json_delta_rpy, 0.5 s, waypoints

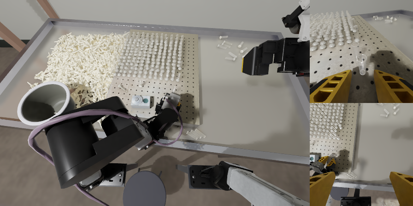R 275 -279 367, 50 -1 -86, -2 -100 0, 94. L 311 -68 92, 87 -37 -33, -40 -92 -2, 36. Camera 54 2 608, 43 2 -90, 2 -100 -1

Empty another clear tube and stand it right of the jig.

{"right": {"rotation": {"roll": 0.0, "pitch": -0.1, "yaw": 0.0}}, "left": {"position": {"x": 17.8, "y": 50.9, "z": 47.2}, "rotation": {"roll": -1.1, "pitch": 16.6, "yaw": 10.8}, "grip": 0.39}}
